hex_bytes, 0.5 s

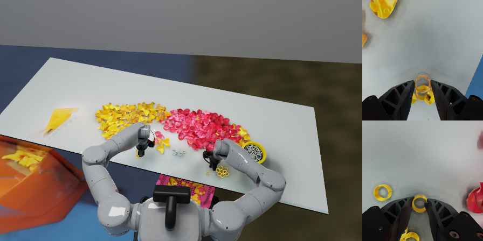R 218 1283 505, -17 98 2, 14 1 99, 23. L -233 1277 575, -10 99 -10, -2 -10 -99, 23. Camera 1301, 2 84 55, 100 -2 0

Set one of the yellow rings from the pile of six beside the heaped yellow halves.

8C056371E7FB7EB801CBB9538BD73D8099DCB67D4A
